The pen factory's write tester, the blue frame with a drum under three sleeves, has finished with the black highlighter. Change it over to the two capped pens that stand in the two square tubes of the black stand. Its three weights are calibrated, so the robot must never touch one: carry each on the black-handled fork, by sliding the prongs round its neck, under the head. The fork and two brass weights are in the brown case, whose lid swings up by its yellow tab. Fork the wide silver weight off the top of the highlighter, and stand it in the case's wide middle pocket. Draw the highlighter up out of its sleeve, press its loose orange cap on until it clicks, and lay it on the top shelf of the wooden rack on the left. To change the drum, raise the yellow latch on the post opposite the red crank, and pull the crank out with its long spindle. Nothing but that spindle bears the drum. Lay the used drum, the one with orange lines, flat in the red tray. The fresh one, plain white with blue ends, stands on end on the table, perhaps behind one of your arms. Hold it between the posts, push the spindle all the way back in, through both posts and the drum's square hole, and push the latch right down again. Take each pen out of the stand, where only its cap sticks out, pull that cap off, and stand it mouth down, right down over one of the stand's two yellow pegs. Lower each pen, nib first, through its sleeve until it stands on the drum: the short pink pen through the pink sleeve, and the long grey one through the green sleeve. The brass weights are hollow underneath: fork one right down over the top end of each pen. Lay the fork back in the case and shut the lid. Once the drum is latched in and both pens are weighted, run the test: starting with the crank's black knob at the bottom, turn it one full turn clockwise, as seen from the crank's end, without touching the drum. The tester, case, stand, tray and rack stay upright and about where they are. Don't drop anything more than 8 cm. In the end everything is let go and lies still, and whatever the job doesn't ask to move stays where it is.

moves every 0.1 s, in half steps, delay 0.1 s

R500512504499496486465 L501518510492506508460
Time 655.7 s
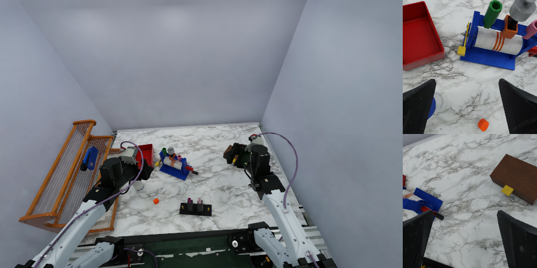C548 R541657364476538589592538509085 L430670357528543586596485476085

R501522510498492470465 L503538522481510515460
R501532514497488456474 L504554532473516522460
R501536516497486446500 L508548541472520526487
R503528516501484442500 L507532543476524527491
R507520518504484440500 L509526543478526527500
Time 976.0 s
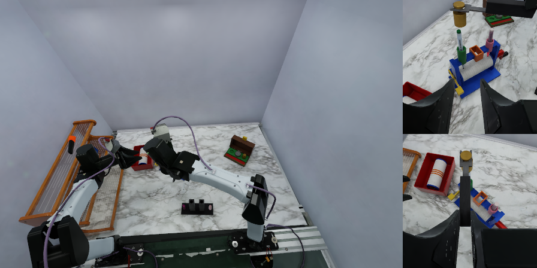C548 R459640361466538586593501537015 L427654365583509555556500417033

R502506506
R504504504
R504500504
R504500504
R504500502
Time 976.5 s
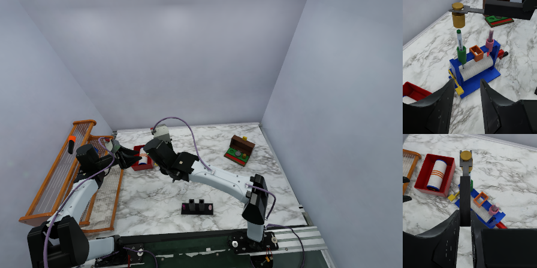C548 R458641361466538586593501536015 L427654365583509555556500417033

R504502502
R504502502
R504502502
R504502502
R504502502
R504502502
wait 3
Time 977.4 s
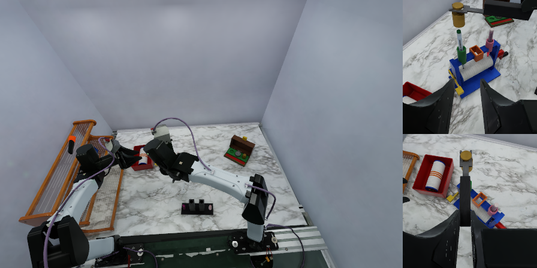C548 R459641361467537587594501535015 L427654365583509555556500417033

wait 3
R500502496
R498508494
R498506494
R498502494
R498492494
R498490494
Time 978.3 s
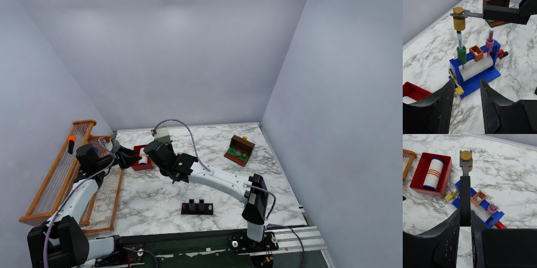C548 R459644362468538587594500535015 L427654365583509555556500417033

R498492494
R498492494
R498492494
R498492494
R498492494
R498492494
R498492494
R498492494
R498492494
R500492494
R500492494
R500492496
R500492498
R502492498
R502492498
R502494498
R502492498
R502492498
R502492498
R502492498
R502492498
R502494498
R502494498
R502494498
R502494498
R502494498
R500500498
R498506500500500500490
R496510500498500498490
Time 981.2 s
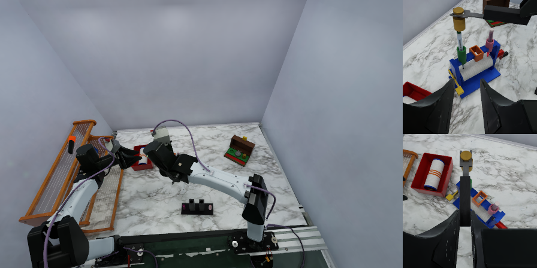C548 R458644361468537587594500535015 L427654365583509555556500417033

R494512500
R494516500498500496490
R494520500
R494524502496500494490
R492530502496500494490
R492534502496500492490
R492538502496500492490
R492544504495500490490
R490548503495500490490
R490542503495500490490
R492538504496500492490
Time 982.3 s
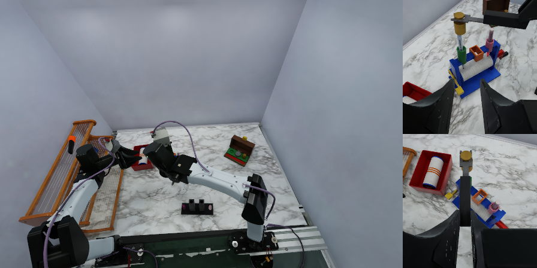C548 R458645361468538587594499535015 L427654365583509555556500417033

R492536502496500492490
R494532502496500492490
R492530502496500494490
R492528502496500494490
R492528502496500494490
R492528502496500494490
R492528502496500494490
R492528502496500494490
R494526502496500494490
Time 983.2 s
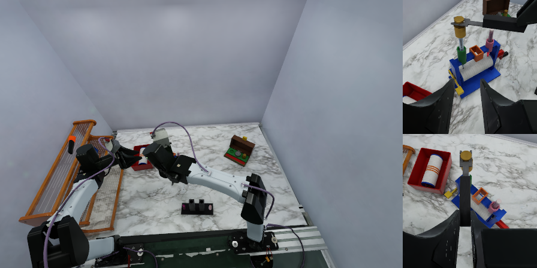C548 R458647361469539586594498535015 L427654365583509555556500417033

R496518502
R500506500
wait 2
R509500490500502498490
R515500481500504500490
R520502471
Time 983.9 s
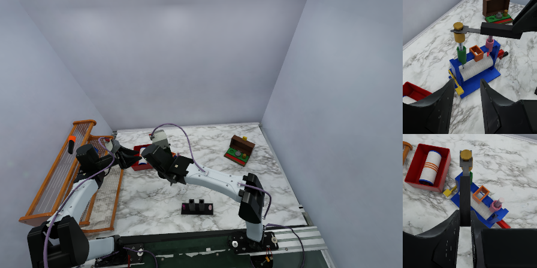C548 R457650361470541586594497534015 L427654365583509555556500417033

R524504465498504498490
R532496460
R537494454496502496490
R547486445498504500490
R556478439500506502490
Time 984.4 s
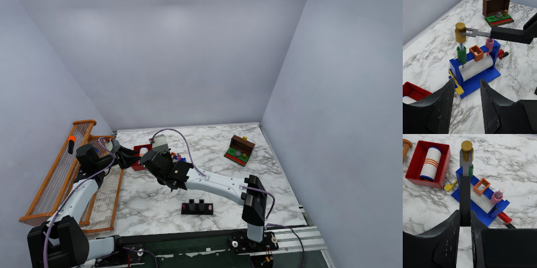C548 R458651356471540587594497533015 L427654365583509555556500417033

R579492457502512504490
R595506480502516502490
R602520500502520502490
R599526512502522502490
R597526516502522504490
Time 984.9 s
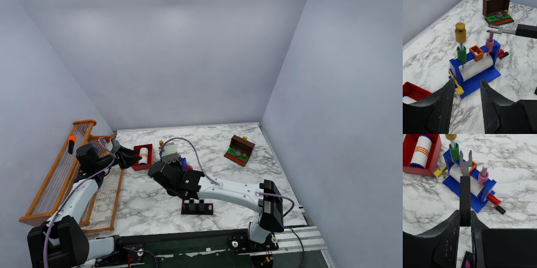C548 R470654348475541588596497529015 L427654365583509555556500417033

R601526518502524504490
R579512517504520506490
R579512515504520506490
R581518515504520504490
R593532512502522500490
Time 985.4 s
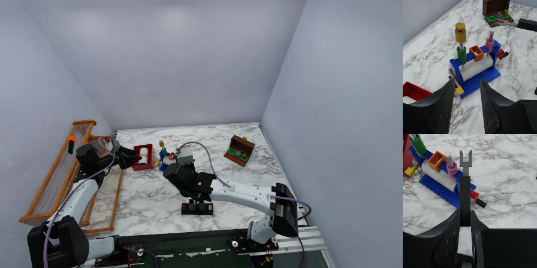C548 R485661350485541590598497517015 L427654365583509555556500417033

R580524509502518500490
R581522513502520502490
R583522513504520504490
R595530512502524504490
R580522511502520502490
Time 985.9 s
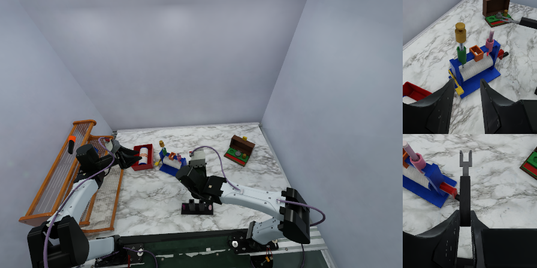C548 R498667351494541591600497508015 L427654365583509555556500417033

R580520511504520502490
R580526511504520502490
R594536510502522502490
R578526509502520502490
R576526511504520502490
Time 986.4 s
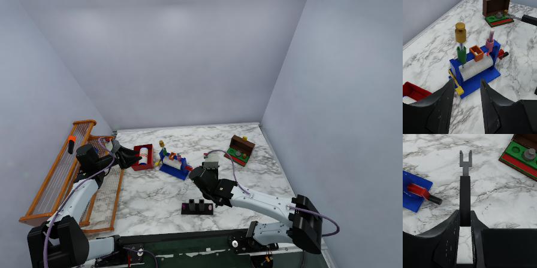C548 R513673353504541591600498496015 L427654365583509555556500417033

R574530508504518502490
R588542507502520500490
R574532508502518500490
R568532508502516500490
R566536508502514500490
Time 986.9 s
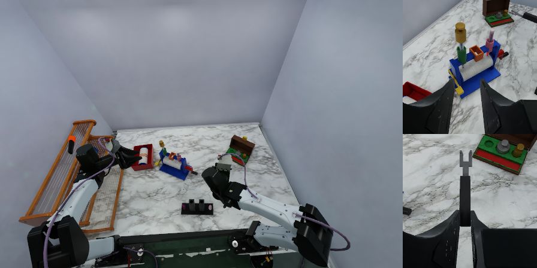C548 R527679354516540590599500483015 L427654365583509555556500417033

R570544506500514498490
R578552507500514498490
R570552506500510500490
R560550506500508500490
R558550507500506500490
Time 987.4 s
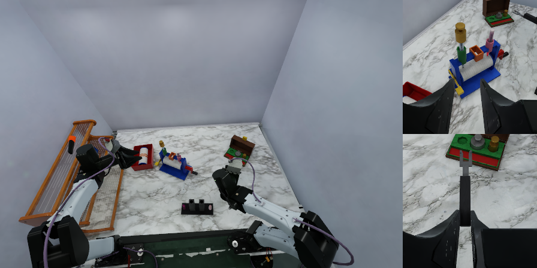C548 R541688355527539588596500470015 L427654365583509555556500417033

R551546511500506502490
R550546509500504502490
R532532508
R519528513500498500490
R513526517
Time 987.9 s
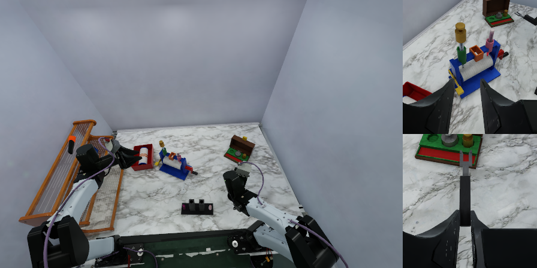C548 R552696357535539585592502462015 L427654365583509555556500417033

R515530517
R517528511498496498490
R509520513
R503514514500494500490
R503514516498494500490
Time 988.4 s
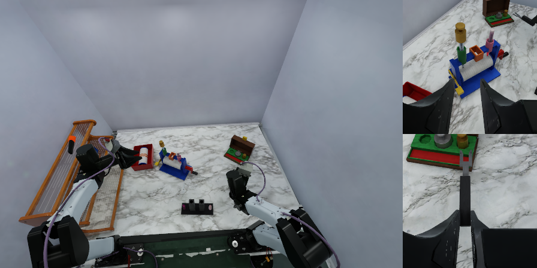C548 R555699359536538585592502460015 L427654365583509555556500417033

R503516516498492500490
R505516516496494498490
R501514514498492498490
R500510508498492498490
R498506506498492498490
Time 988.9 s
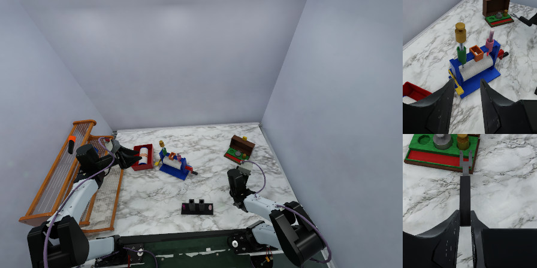C548 R556701362536539585592502460015 L427654365583509555556500417033

R500504502498494498490
R500506500496494498490
R500508498496494498490
R500508498496494498490
R500508498496494498490
R500508498496494498490
R500508498496494498490
